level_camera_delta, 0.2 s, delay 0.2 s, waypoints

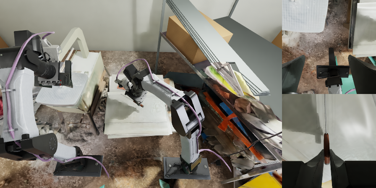R -3 743 401, -21 97 11, 56 3 83, 11. L -337 528 372, 1 89 46, 100 -1 1, 87. Camera 811, 1 85 53, 100 -1 0

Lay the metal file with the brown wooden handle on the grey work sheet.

R523496486502532500489 L500500500
